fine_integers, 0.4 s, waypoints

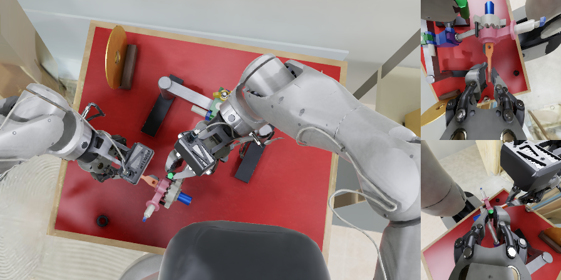R 280 108 232, -67 64 -38, 69 72 -1, 10. L 280 200 173, -17 -54 -82, -94 34 -3, 7. Camera 179 26 1255, 16 2 -99, 13 -99 0
27950,10820,23205,-7497,-18489,-4937,1045,27961,19952,17294,14979,-21440,5001,653

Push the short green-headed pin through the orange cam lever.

26957,12917,23952,-7497,-16577,-6338,0,27956,19951,17297,14973,-21433,5003,0
